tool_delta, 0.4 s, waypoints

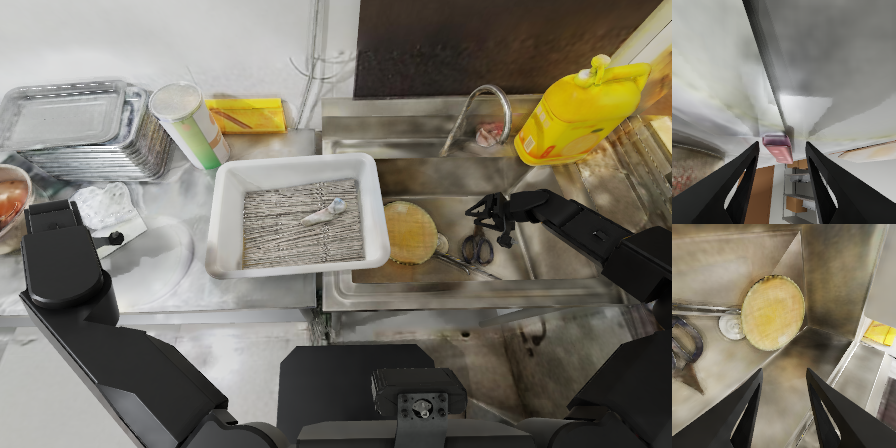R 401 739 377, -64 75 19, -72 -66 22, 49. L -665 728 223, -42 88 -21, 54 5 -84, 54. Camera 750, 1 90 43, 100 -1 0

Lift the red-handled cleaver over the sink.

R499500499499500500501 L506502510500501500458
